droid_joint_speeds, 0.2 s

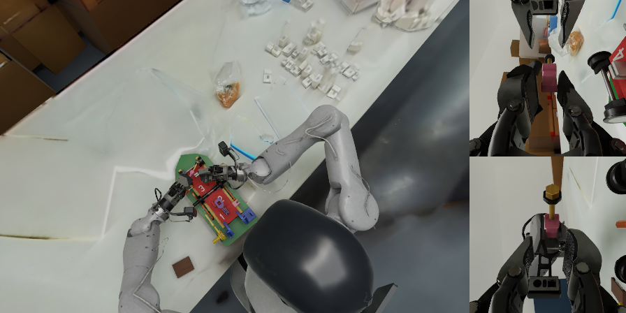R joints 16 -47 -48 -115 84 -41 -26, 468 -36 202, 73 68 -6, -13 5 -99, 32. L joints -11 -63 48 -69 64 37 54, 488 14 199, 9 -99 -6, -13 5 -99, 15. Camera 209 44 1186, 20 -22 -95, -74 -68 0

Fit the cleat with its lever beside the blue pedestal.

[-0.12, 0.33, 0.13, -0.16, -0.24, 0.18, 0.01, 0.72, 0.00, 0.00, 0.00, 0.00, 0.00, 0.00, 0.00, 1.00]
